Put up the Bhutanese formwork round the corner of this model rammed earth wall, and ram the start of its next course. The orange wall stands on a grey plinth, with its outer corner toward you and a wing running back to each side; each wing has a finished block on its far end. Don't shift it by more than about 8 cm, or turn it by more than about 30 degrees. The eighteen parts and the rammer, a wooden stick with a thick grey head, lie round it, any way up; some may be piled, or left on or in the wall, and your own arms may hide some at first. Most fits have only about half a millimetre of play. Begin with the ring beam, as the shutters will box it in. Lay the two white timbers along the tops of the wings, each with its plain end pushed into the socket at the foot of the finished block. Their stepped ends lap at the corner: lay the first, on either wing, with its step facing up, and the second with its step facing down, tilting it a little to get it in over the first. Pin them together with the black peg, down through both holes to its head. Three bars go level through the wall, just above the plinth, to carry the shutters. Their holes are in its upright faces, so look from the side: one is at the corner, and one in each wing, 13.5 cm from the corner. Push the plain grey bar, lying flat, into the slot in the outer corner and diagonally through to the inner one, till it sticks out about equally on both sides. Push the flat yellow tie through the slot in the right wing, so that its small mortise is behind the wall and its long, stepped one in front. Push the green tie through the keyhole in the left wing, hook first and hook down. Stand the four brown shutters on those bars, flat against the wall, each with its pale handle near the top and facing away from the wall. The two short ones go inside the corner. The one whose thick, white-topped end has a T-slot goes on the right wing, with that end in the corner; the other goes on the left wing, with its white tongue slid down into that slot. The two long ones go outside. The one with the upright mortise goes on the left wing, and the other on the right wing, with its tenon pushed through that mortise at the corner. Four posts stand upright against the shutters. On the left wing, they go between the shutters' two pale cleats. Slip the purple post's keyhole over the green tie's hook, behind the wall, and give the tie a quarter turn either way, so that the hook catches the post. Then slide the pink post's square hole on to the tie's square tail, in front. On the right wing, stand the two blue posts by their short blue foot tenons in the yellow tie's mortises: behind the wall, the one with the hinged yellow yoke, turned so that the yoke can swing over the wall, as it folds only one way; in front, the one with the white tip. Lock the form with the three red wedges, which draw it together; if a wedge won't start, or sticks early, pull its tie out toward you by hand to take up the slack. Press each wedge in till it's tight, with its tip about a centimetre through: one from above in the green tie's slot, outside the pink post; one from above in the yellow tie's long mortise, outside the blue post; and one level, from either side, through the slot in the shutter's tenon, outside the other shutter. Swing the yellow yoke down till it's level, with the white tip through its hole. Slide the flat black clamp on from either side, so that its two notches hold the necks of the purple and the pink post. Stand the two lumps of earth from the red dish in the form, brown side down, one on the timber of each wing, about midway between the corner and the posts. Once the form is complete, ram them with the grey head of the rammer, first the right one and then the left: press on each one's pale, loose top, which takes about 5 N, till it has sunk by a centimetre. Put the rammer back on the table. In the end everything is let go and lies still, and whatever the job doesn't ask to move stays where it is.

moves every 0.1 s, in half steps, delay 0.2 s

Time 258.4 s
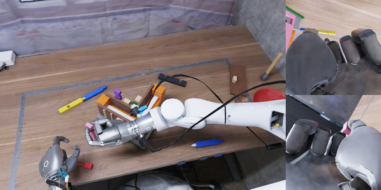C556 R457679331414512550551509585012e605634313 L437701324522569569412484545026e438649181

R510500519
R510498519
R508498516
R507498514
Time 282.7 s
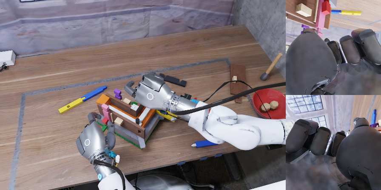C556 R501656358478551583580558486034e635625296 L470677335511562578414467538026e465665192

R549512526496520501500 L513518497503500515500
R562516533494524501500e511506478 L517526496502500517500
R560518533494524501500e511506478 L517530496502500511500
R562518533494524501500 L513532499502500509500
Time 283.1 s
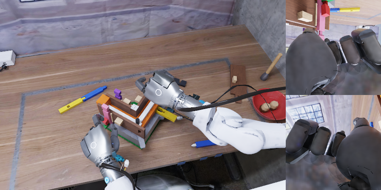C556 R510659363489553584578557474034e637624294 L472679334505562579417458538026e466665192

R562518533494524501500 L511532498501500506500
R562520535492524500500 L507522497
R562522535491524502500 L502508499
R562518535491524502500
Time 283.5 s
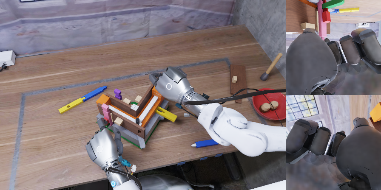C556 R522662370502557582572556459034e638625291 L474684333501561579420453537026e468665192

R562520535492524500500
R564518535492524500500
R560520535491522502500
R560520535489522502500e500508492
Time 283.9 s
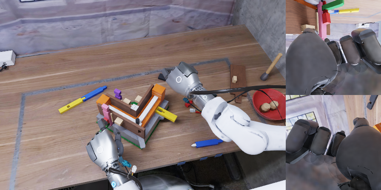C556 R534666376515562577563554444034e639625290 L474685333501561579420453537026e468665192

R564520535489524502500e499510494
R558516534491524502500
R556518534489524504500
R558520534487524503500
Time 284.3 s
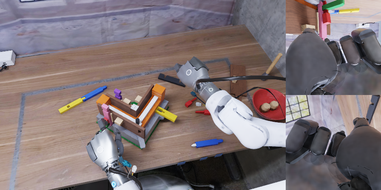C556 R547670383526568569552550431034e639625289 L474685333501561579420453537026e468665192

R556514534491522504500
R555514536491520504500
R559518536487522503500
R557514536489522504500
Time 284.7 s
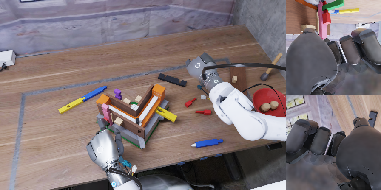C556 R558674389534574558539545419034e638625290 L474685333501561579420453537026e468665192

R555512536489522504500e493510503
R560518535486522505500e491512504
R554518531488520506500
R556518532487522503500
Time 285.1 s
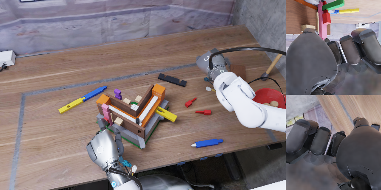C556 R569678395540580545525537411034e637625292 L474685333501561579420453537026e468665192

R558522534485522505500
R553516535488520506500
R556516534488520506500
R558522534485520505500
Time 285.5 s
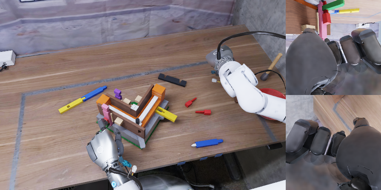C556 R581683401543585530510529405034e635626294 L474685333501561579420453537026e468665192

R556520534486520505500
R554520533486520505500
R556526532484520507500
R554522531486518505500
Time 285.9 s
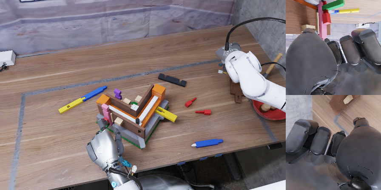C556 R592687407543589515496519402034e633626297 L474685333501561579420453537026e468665192

R549520528489516504500
R538522521489514504500
R533522518491512504500
R525518514493508504500
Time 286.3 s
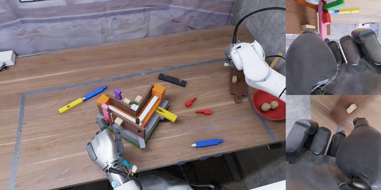C556 R602692412541591502484509402034e630626301 L474685333501561579420453537026e468665192

R516512510495504503500
R513508507498504501500
R509510506
R509514506498502501500
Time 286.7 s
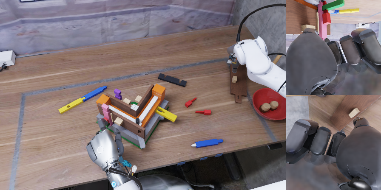C556 R607696414539592495479504402034e627627303 L474685333501561579420453537026e468665192

R507514504
R507512504498502501500
R507512504498504501500
R505510503
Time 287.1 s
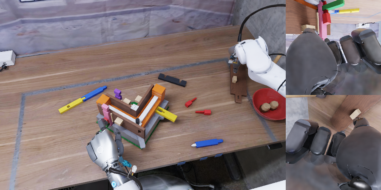C556 R608698415538592494477503403034e627627303 L474685333501561579420453537026e468665192

R502506500
hold
hold
hold
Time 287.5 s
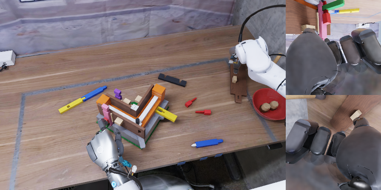C556 R609699415538592493476502403034e626628304 L474685333501561579420453537026e468665192

R504526499
R511552496
R514570491
R515572489
R512558493
R512546493
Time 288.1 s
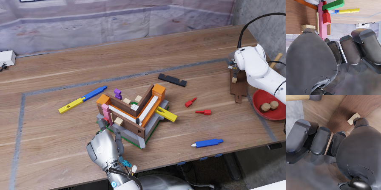C556 R611708415537592493476503403034e624630303 L474685333501561579420453537026e468665192

R509536496
R509534496
R503524497498500500490
R499514498498500500490
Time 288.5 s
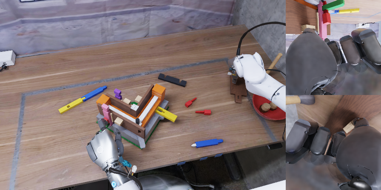C556 R614717415538592493476502403034e623633303 L474685333501561579420453537026e468665192

R496504499500500500471
R499502498500500500475
R499478498500500500479
R499456498498500500479
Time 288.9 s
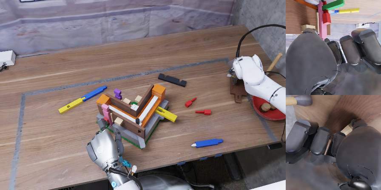C556 R614719415538592492476502403025e622634303 L474685333501561579420453537026e468665192

R499440504500500500479
R498434508
R496458507
R497482505
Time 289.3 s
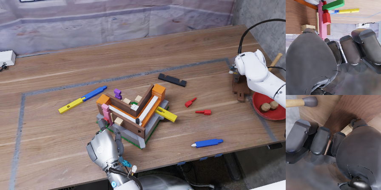C556 R614712413538592491475500403025e624631302 L474685333501561579420453537026e468665192

R498496501
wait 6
R492472500502498500490
R484448498501496502490
R454434495504490511490
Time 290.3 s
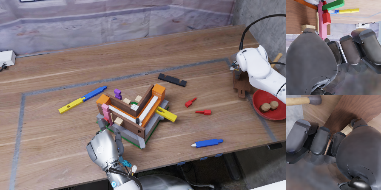C556 R613708414538592491476501403025e626629302 L474685333501561579420453537026e468665192

R430436490505486515490
R424454484504486517490
R428470481504486517490
R433476480505488515490
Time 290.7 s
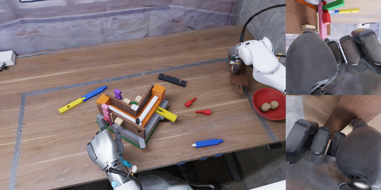C556 R604696412531595496482502402025e630626300 L474685333501561579420453537026e468665192

R458486486502492509490
R455488483502492511490
R445486479503492515490
R432480476504490517490
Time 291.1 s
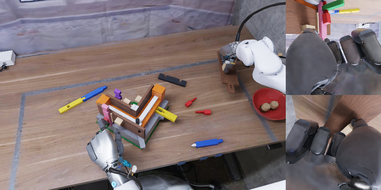C556 R592691409522598500489502401025e633625298 L474685333501561579420453537026e468665192

R457488484502494511490
R459490482502494511490
R446486475503494515490
R434484468504492519490
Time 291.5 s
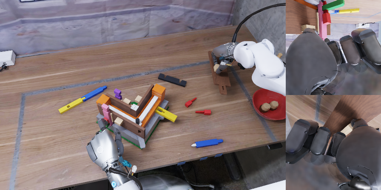C556 R581688405512599503494504400025e634625296 L474685333501561579420453537026e468665192

R457490480503494513490
R460490478501496513490
R449484472502496517490
R434480466504494519490
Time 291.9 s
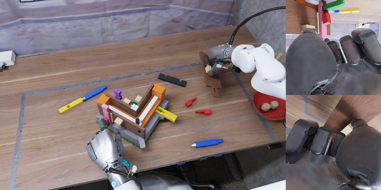C556 R571685401502600505498505400025e636626293 L474685333501561579420453537026e468665192

R460490476504496511490
R458488476503496513490
R448484469502496519490
R437480463503496521490
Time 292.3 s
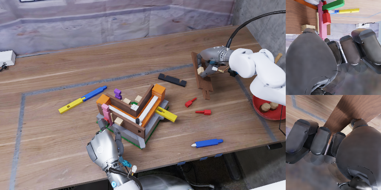C556 R561682396491599507500507400025e637627290 L474685333501561579420453537026e468665192

R459488474503498515490e498522483
R459488472500498516490
R452482466501500521490
R440476459503498523490
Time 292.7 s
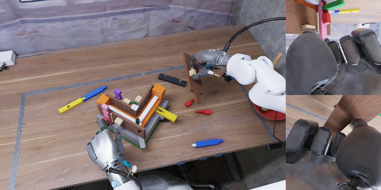C556 R552678390479597509501509400025e637630287 L474685333501561579420453537026e468665192

R460486470503498515490
R462486471502500517490
R455478465502504525490
R448478457502502527490
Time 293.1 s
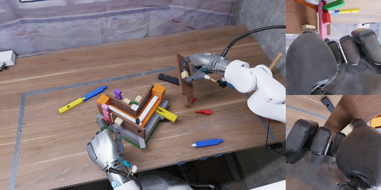C556 R543674384466594511500512401025e637634282 L474685333501561579420453537026e468665192

R451478456502504527490
R451476454503508531490
R464482463501504523490
R470488462498506524490
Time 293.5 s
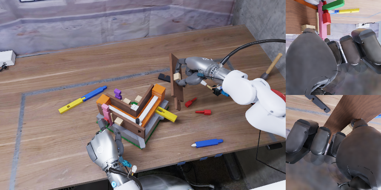C556 R533669377450585515494514401025e636641275 L474685333501561579420453537026e468665192

R469478464503512531490
R470486454500516537490
R477494458498516534490
R490506465499520533490
